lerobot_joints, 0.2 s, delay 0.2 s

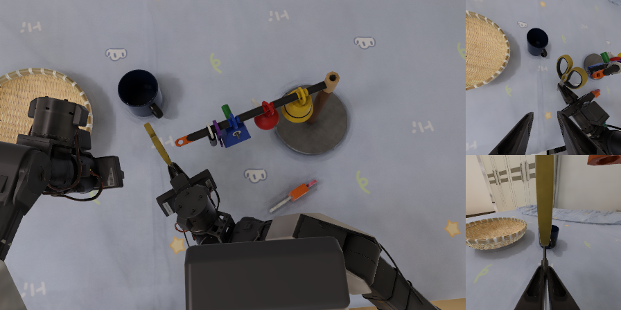R joints 62 136 -83 -39 -39 -1, 361 137 119, 79 38 -47, 44 -90 2, 3. L joints -14 95 -101 69 -8 -15, 326 231 253, 12 -24 -96, -1 -97 24, 33. Camera 168 32 1002, 23 -2 -97, -8 -100 0
{"right_j1.pos": 62.2, "right_j2.pos": 136.1, "right_j3.pos": -83.1, "right_j4.pos": -38.8, "right_j5.pos": -38.7, "right_j6.pos": -0.5, "right_grip.pos": 4, "left_j1.pos": -14.4, "left_j2.pos": 94.8, "left_j3.pos": -101.2, "left_j4.pos": 68.7, "left_j5.pos": -8.0, "left_j6.pos": -15.1, "left_grip.pos": 35}

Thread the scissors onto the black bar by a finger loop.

{"right_j1.pos": 64.1, "right_j2.pos": 138.5, "right_j3.pos": -82.6, "right_j4.pos": -47.3, "right_j5.pos": -47.4, "right_j6.pos": -1.6, "right_grip.pos": 0, "left_j1.pos": -14.4, "left_j2.pos": 94.8, "left_j3.pos": -101.2, "left_j4.pos": 68.7, "left_j5.pos": -8.0, "left_j6.pos": -15.1, "left_grip.pos": 36}
